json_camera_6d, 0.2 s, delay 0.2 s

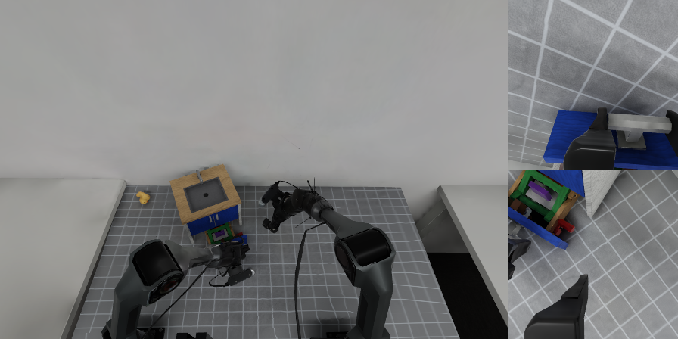R 70 163 952, -35 38 86, 59 -63 51, 99. L -93 309 949, -14 31 94, -92 30 -24, 56. Camera 965, 0 -63 -78
{"right": {"position": [0.070, 0.163, 0.952], "rotation": [-0.732, -0.681, 0.003, 0.586, -0.628, 0.512], "gripper": 0.099}, "left": {"position": [-0.093, 0.309, 0.949], "rotation": [0.357, 0.901, -0.246, -0.923, 0.301, -0.240], "gripper": 0.056}}

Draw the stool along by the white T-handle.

{"right": {"position": [0.070, 0.163, 0.952], "rotation": [-0.733, -0.680, 0.003, 0.585, -0.629, 0.511], "gripper": 0.100}, "left": {"position": [-0.066, 0.367, 0.903], "rotation": [0.382, 0.869, -0.315, -0.917, 0.313, -0.249], "gripper": 0.051}}
